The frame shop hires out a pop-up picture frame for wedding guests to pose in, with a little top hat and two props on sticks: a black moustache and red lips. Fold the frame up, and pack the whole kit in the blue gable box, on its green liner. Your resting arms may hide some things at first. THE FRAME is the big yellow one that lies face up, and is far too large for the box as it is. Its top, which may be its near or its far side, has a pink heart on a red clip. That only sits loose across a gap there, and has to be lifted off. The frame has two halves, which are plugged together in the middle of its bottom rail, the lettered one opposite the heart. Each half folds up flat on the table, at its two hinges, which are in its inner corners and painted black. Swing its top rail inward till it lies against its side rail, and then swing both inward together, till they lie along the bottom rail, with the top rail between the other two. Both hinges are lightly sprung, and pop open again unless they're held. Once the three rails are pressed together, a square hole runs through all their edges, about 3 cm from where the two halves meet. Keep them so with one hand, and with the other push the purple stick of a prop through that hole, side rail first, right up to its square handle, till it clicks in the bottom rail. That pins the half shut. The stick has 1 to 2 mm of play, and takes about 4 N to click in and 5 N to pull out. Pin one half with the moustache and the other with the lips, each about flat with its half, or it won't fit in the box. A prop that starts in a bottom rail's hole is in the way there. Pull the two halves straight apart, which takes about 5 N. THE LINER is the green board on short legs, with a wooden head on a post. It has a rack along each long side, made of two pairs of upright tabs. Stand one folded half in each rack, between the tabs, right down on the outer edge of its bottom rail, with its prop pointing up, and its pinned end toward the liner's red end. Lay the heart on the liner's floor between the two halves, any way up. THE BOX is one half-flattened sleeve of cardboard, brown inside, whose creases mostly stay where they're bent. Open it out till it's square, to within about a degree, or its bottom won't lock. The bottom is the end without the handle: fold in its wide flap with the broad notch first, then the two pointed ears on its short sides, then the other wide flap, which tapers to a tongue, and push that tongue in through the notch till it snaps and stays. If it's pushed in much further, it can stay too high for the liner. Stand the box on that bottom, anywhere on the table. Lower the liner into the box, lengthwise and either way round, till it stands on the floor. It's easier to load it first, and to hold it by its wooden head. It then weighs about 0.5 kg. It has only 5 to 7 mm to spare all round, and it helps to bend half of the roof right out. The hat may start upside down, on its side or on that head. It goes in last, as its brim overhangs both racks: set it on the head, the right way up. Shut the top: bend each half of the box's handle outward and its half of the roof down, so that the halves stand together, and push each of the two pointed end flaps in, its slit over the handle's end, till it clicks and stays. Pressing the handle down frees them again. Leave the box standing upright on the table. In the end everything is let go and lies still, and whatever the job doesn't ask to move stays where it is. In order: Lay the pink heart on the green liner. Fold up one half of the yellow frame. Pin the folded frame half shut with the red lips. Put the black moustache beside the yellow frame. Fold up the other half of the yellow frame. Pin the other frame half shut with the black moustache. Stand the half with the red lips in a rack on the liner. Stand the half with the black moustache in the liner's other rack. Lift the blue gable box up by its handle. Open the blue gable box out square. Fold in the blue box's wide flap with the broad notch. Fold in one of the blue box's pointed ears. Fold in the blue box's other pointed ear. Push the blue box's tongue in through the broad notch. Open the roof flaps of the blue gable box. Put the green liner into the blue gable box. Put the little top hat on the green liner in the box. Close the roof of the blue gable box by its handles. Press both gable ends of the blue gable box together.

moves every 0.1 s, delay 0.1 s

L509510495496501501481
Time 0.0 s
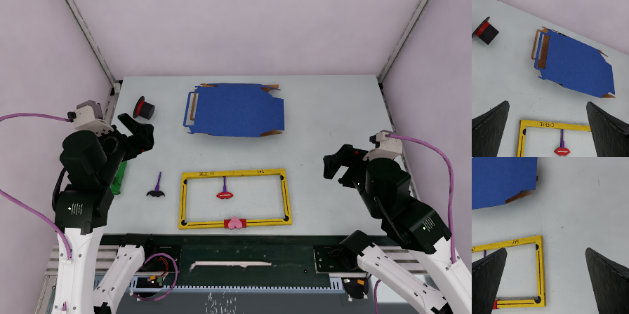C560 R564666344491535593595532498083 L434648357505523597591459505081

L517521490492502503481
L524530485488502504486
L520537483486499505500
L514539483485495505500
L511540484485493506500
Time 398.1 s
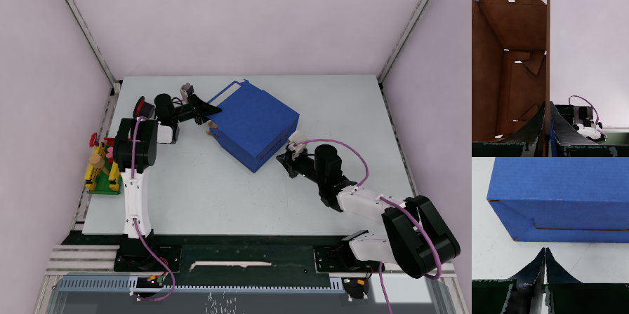C560 R528707369430528566568497573000 L482703417593498537497400502003

R503506499497500499500 L512506495500503502498
R512497492496502497500 L506502498500502502498
R521488485494502496500 L500498500500501502498
R529484479490504494500
R533488478486506491500 L504498498
R531504477480506488500 L506484494503502505498
R530520476476506487500 L508470490506502508498
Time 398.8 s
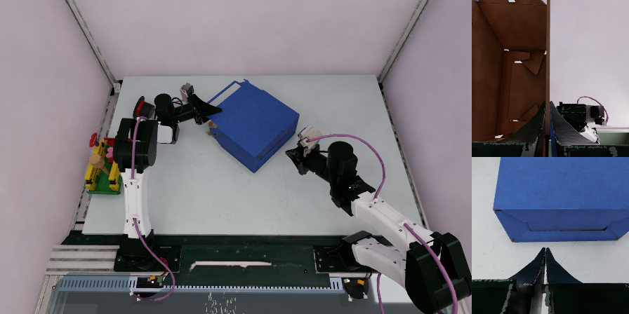C560 R536693366434527570572495569000 L482703417593499537498400502003

R531527475475506486500 L509457486509501511498
R525527479479505488500 L509458486507502508498
R528520479480506488500 L509448482508502508498
R531514478480507488500 L509440480510502508498
R534510478480507488500 L509433477512502508498
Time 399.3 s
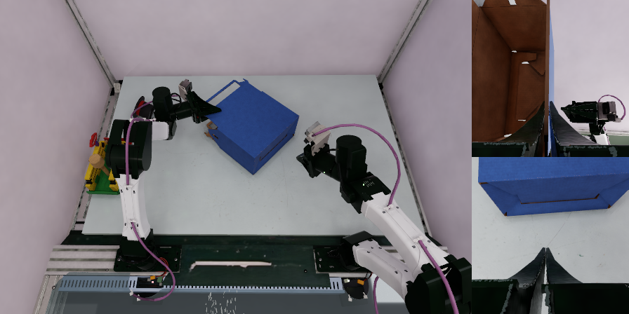C560 R543694360441545567575501566000 L481699414592509538511401496002

R539506475479509487500 L506427472515502509498
R542508471477509486500 L504426468517502510498
R536512471478507487500 L504437470515502509498
R538511468477507487500 L501441466515502509498
R540511466475508486500 L499445462515502510498
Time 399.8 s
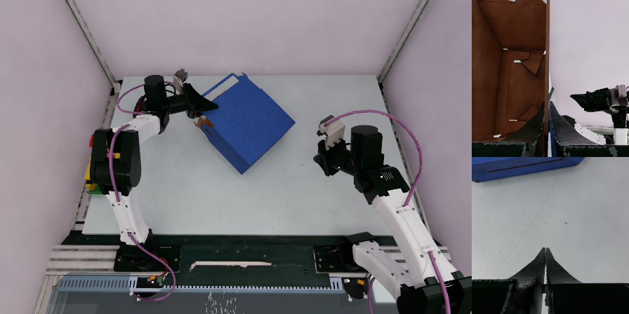C560 R556689357454559566582501557000 L480684407591516538524404482002

R534511469477506488500 L500453465513502508498
R536509468476507488500 L498451460514503509498
R539510464475507487500 L496452457516503510498
R533510467477506489500 L497457461513502508498
R535507466476506488500 L495458457514502509498
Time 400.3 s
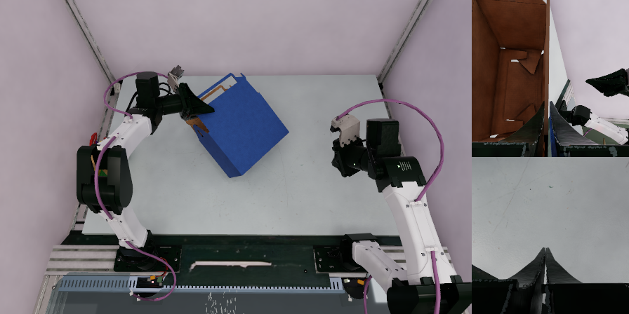C560 R568685351467574559588501548000 L477677395589523538536412470002

R536506463475507488500 L492459455515501510498
R531506466476505490500 L493463461514501508498
R522509470481504492500 L491464457515501509498
R510512473485500495500 L490465455516501509498
R504513477487499497500 L492469461513501508498
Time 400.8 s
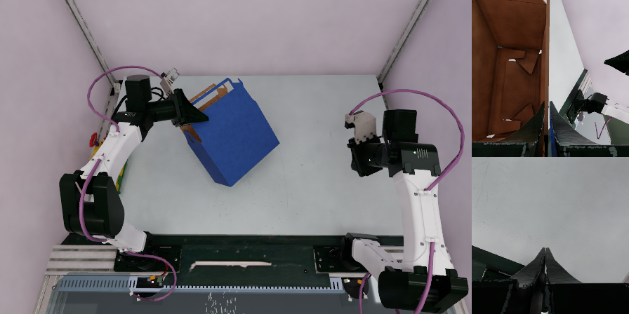C560 R577683346478584550591499541000 L474672383587530540546421459002

R503511481489499498500 L493467457515501509498
R502510484490500498500 L493469454516501510498
R502509485491500498500 L495473462514500507498
R502509485491500498500 L498472457516501508498
R502509485491500499500 L500474455517501509498
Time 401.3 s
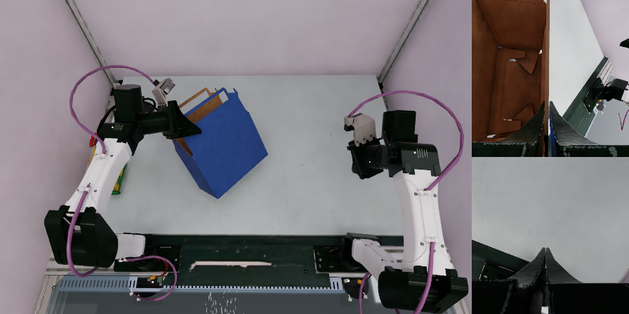C560 R578684346479585549591499542000 L470668370582536544556434449002

R502509485491500499500 L504477450518501512498
R501509485491500499500 L507477446520502512498
R501509485491500499500 L513479449521501512498
R501509485491500499500 L514484455520500512498
R502509485491500499500 L518490463519498512498
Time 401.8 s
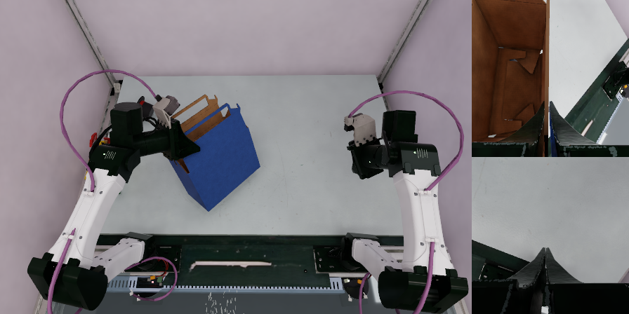C560 R578684346479585549591499541000 L473668352578542547563456436002

R501509485491500499500 L518492471519496510498
R501508486491500499500 L517496478518494508498
R502508488492500499500 L515499483517492507498
R501507489493500499500 L513500488517490506498
R501507490493500499500 L510498493516489504498
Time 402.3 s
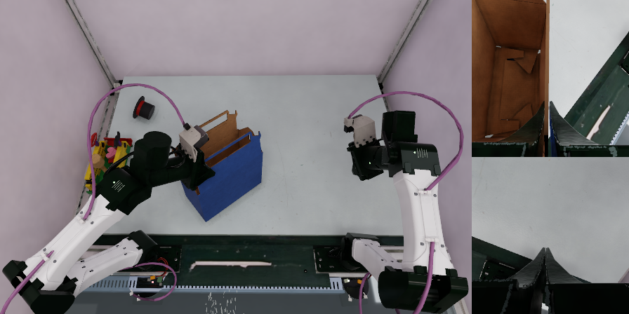C560 R578685344479586547591499541000 L484674337574548547561480424002

R501507490493500499500 L504493499513487500498
R501507490493500499500 L501492501511488498498
R501507490493500499500 L501494500508489498498
R501507490493500499500 L502495497506491497498
R501505491494499499500 L500494497504492497498
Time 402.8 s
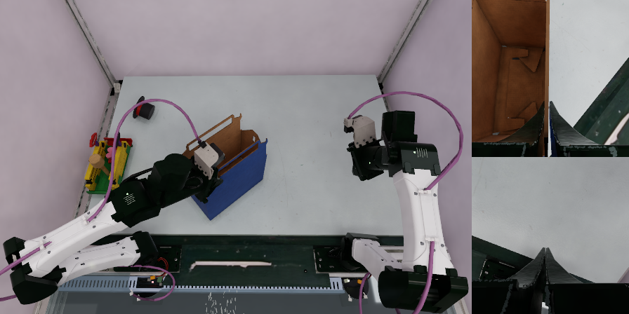C560 R578685344480587545591500541000 L488677335569546557565496424002

R500503493496499500500 L499496498503492496498
R500501496 L500497497501494496498
R500500498 L501498496501494496498
L501497495500495496498
L500498495500495496498
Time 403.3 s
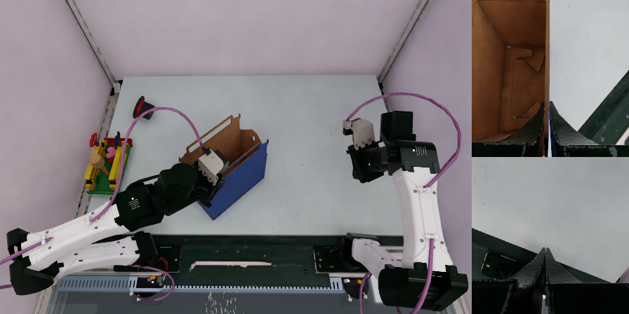C560 R578686342480589542591501542000 L489678334566544561567502426002

L500499496500495495498
L499498496499495495498
L499498496498496495498
L498498496497496495498
L498498495497497495498
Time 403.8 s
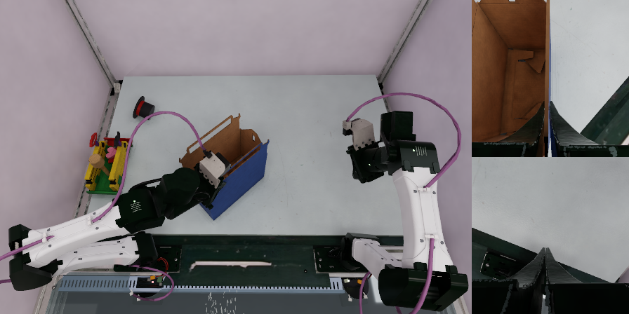C560 R578686342480589542591501542000 L489678334565542563568504427002

L498498495497497495498
L499498494496498495498
L499498494496498495498
L499498494496498495498
L499498494496498495498
L498498494496498495498
L498498494496498495498
L499499495496498495498
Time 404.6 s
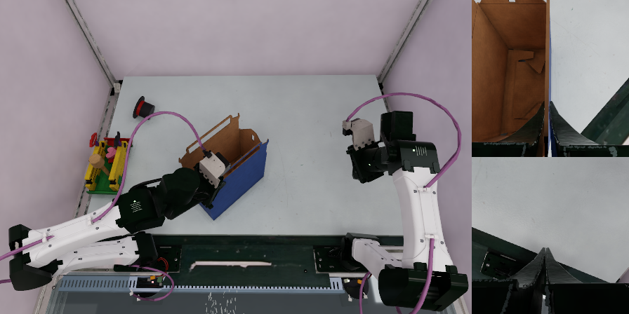C560 R578686342479588542590501543000 L489678334565542563568504427002

L500501495496498496498
L500501495496498496528
L500500495496498496528
L500499495496498496524
L502487496498498493500
L503481497500498490500
L504480497500498490500
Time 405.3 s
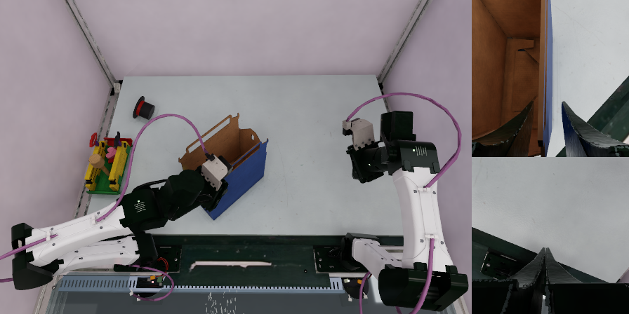C560 R578686342479588542590501543000 L488683334562548562568505427029

L504480498500498490500
L504480498500498490500
L503480499500498490500
L494474489500498490500
L484468479500498490500
L485467480500498490500
L479461478501497489500
L475458479500495489500
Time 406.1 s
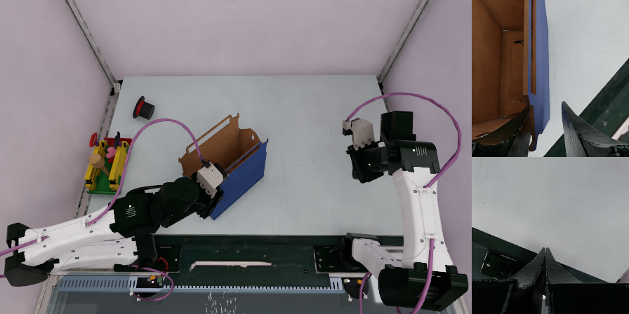C560 R578686342479588542590501543000 L484682328564549560566505425029

L469454476500495489500
L465451475500495488500
L467456484500493489500
L467459499500492491505
L467459512500491491505
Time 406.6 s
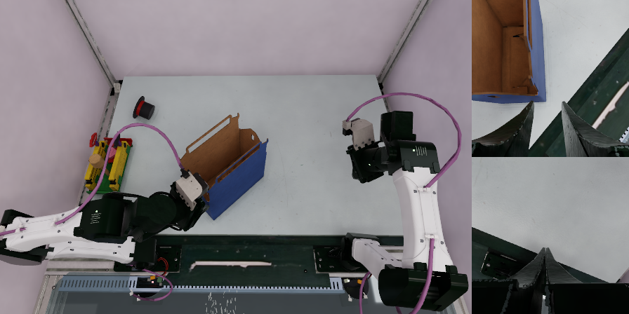C560 R578686342479588542590501543000 L475672318567546558563505423030

L470462520500492491500
L475465517501496490500
L483471511501502491500
L490473505502506491500
L494473503503508490500
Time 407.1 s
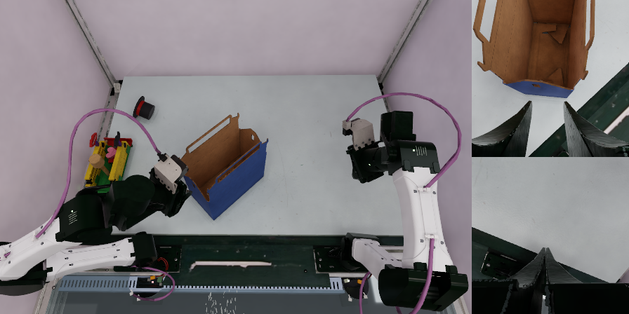C560 R578686342479588542590501543000 L464668328557548567574505433033

L497470501504509489500
L498469501506509488500
L501468501507510488500
L502467501508510488500
L502466502509510488500
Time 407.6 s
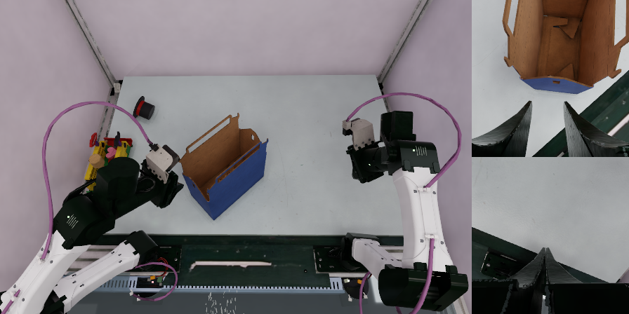C560 R578686342479588542590501543000 L458669332556550566575502434033

L503467503510511489500
L503467505511511490500
L502470508511511492500
L501472510511511493500
L499479512512511493500
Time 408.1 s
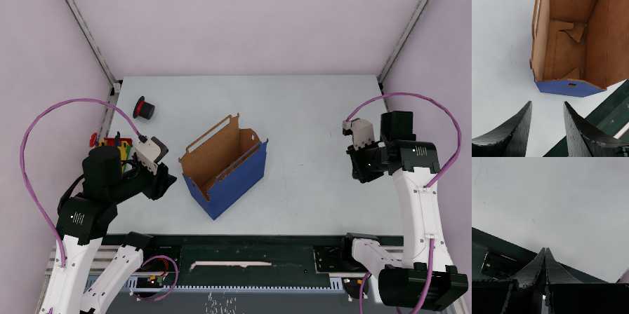C560 R578686342479588542590501543000 L453669338559548566575499434033

L499484511513511494500
L502487508513512495500
L510492504511511496500
L515492503510510496500
L516492503510508496500
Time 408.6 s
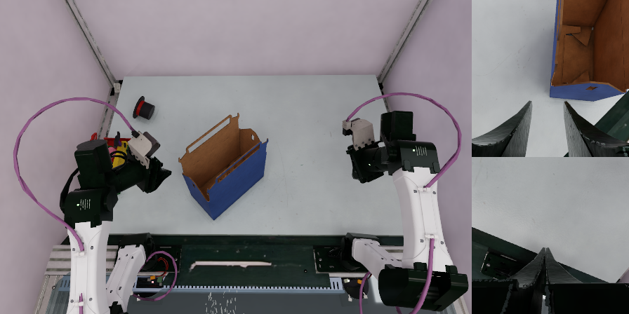C560 R578686342479588542590501543000 L450672343562544564572499431033

L515489503510506497500
L513485503510504496500
L511484503510502496500
L508486504508500496500
L507487504508500497500
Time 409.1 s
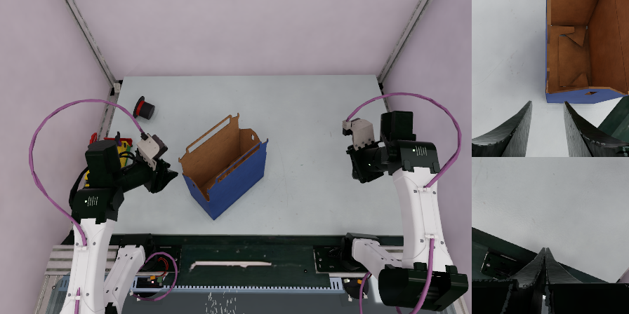C560 R578686342479588542590501543000 L454676344567543561568499426033

L506485504508499497500
L506482503508499497500
L505480501507499497500
L504479501507499496500
L503479500507499496500
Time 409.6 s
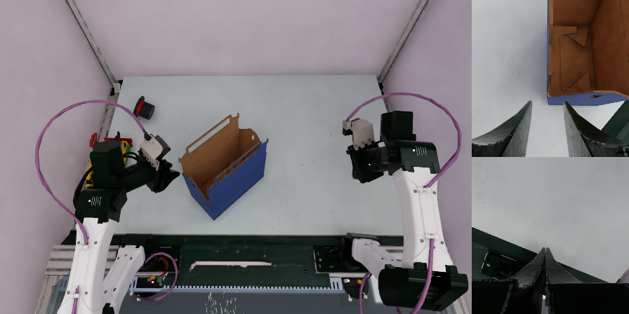C560 R578686342479588542590501543000 L454678345566543561568500427033

L504479500507499496500
L505480499507500496500
L505480499507500496500
L504480499506500496500
L504480499506500496500
L505480499506500496500
L505480498506500496500
L505480498506500496500
L505480499506500496500
L504480499506500496500
L504480499506500496500
L505480498507500496500
L505480498507500496500
L505480498506501496500
L504480499506500497500
L505480499506501497500
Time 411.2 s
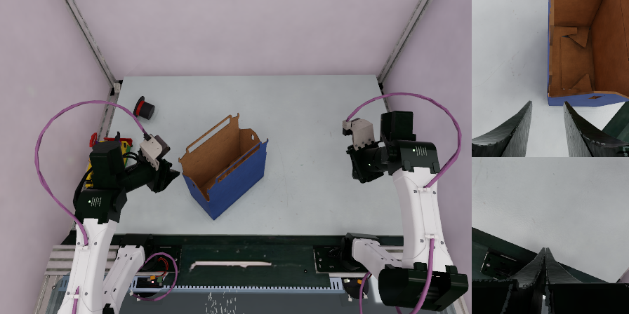C560 R578686342479588542590501543000 L454678345566543562568501427033

L505479498507500496500
L505479498507500496500
L505479498507500496500
L504480499506500497500
L504480499506500497500
L511484506506500496500
L516486511506501496500
L519488515507500496500
L514485514506499496500
L511483515507497496500
L509480515508497495500
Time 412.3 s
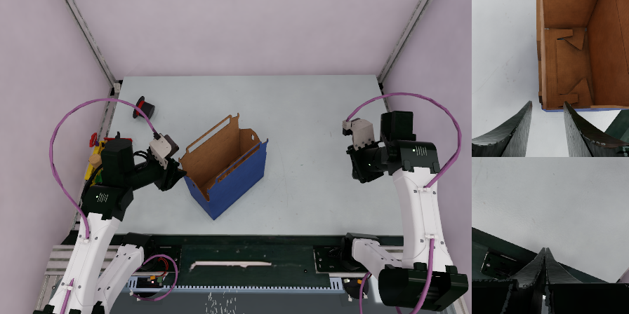C560 R578686342479588542590501543000 L459680348567544560566501425033

L511480513508498495500
L511482511507498495500
L508480509506498495500
L508480508507498494500
L508480509506498494500
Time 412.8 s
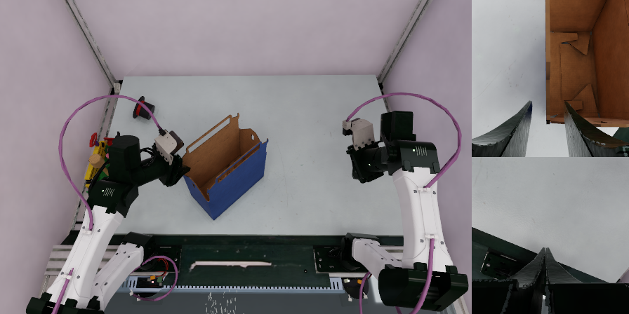C560 R578686342479588542590501543000 L461682351567544560566501425033

L509479508507499494500
L509479508507499494500
L509478506507499494500
L507478504507499494500
L506477503506499495500
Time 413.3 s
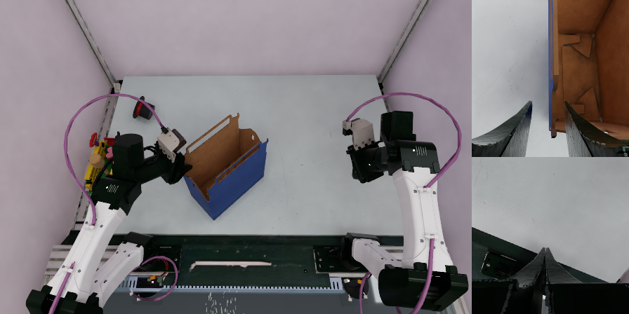C560 R578686342479588542590501543000 L462683353566544561567501426033

L505478503506499495500
L506478502506499495500
L505477502506499494500
L506477502506499494500
L505477502506499494500
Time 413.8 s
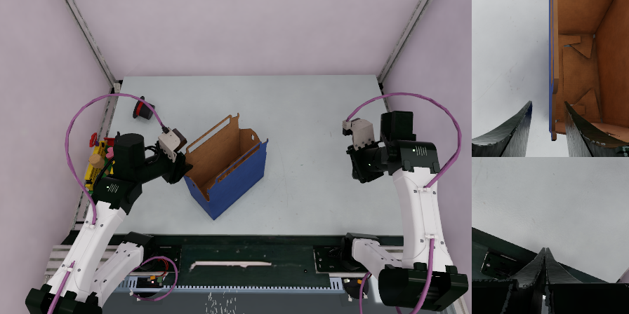C560 R578686342479588542590501543000 L462683353566544561567501426033

L506477501506500494500
L505477502506500495500
L506477501506500495500
L507477501506500495500
L506477501506500494500
L505477501506500494500
L500500500500500500500
L500500500
hold
L501490500503500498500
L501485500505499497500
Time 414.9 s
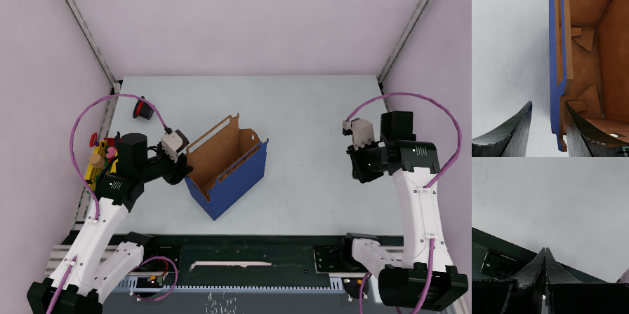C560 R578686342479588542590501543000 L462687353565548559567500426033

L502483500505499497500
L502483500505499497500
L502483500505499497500
L502483499505500497500
L505476499507499495500
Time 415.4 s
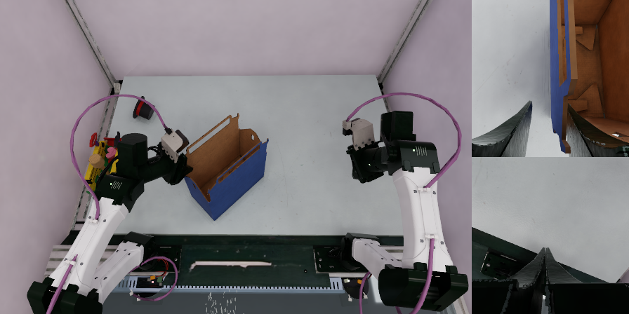C560 R578686342479588542590501543000 L462687353565548559567500426033

L508466498510499493500
L510461497511499491500
L509464498510499492500
L507469501508498493500
L505474503506498494500
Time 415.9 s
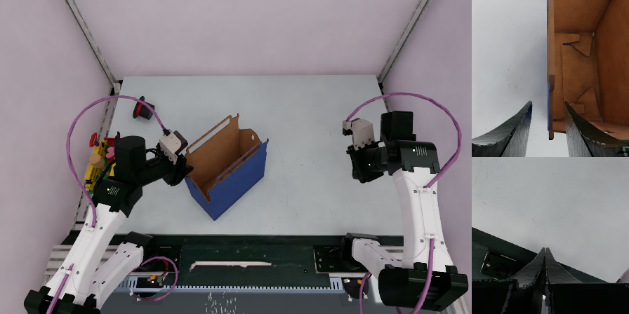C560 R578686342479588542590501543000 L463683352565544561568502427033

L505475504506499494500
L504475503506499494500
L505475503507499494500
L506475503507500495500
L506475503507500495500
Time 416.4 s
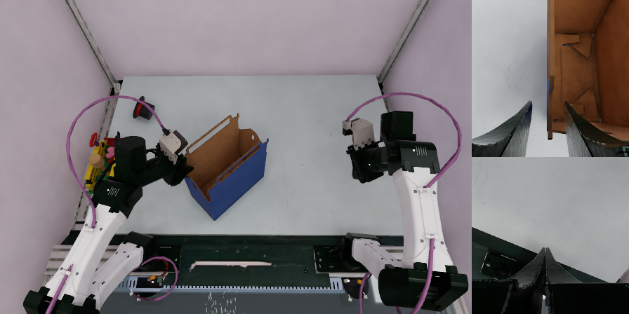C560 R578686342479588542590501543000 L463683352565544562568501427033

L505476503506500495500
L504476503506500495500
L504476503507500495500
L505476502506500495500
L506476502506500495500
L506476502506500495500
L500500500500500500500
L500500500
hold
L502496499
L502492500
L502491500503501498500
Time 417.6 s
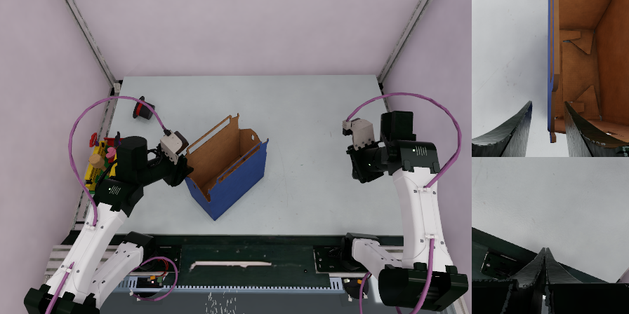C560 R578686342479588542590501543000 L462685352564546561569500427033

L503491500503501498500
L503491499503501498500
L503491499502501498500
L503491499502501498500
L503491499502501498500
L503491499502500498500
L503491499502500498500
L503491500502500498500
L502491500502500498500
L502491500502500498500
L502491500502500498500
L504485500504500496500
L506473502507500494500
L507467502509500493500
L507467502509500493500
L506468503509500493500
L505470504508500494500
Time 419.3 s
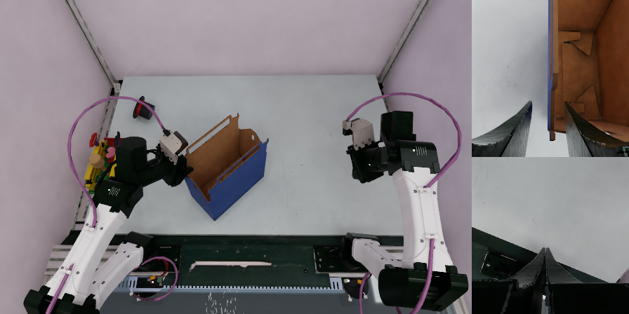C560 R578686342479588542590501543000 L462684352565545562569501427033

L505472504507500494500
L506472503507501494500
L506472503507501494500
L507472502507501495500
L507472502507501495500
L507472502507501494500
L505473503507500494500
L505473503507500495500
L506473503507501495500
L506473503507501495500
L505473503507500495500
L506473503507501495500
L506473503507501495500
L505473503507500495500
L506473503507500495500
L506473503507500495500
L505473503507500495500
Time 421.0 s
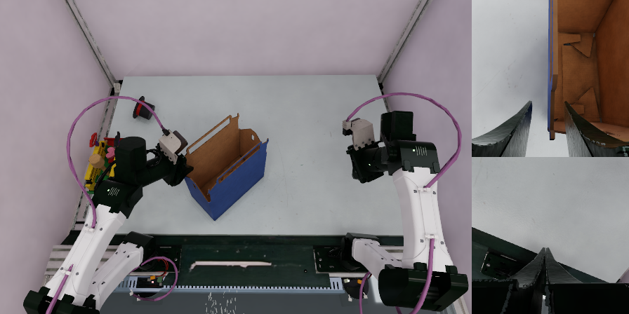C560 R578686342479588542590501543000 L463684352565544562569501427033

L504473504507500495500
L500500500500500500500
L500500500
hold
L501498500
L501495500
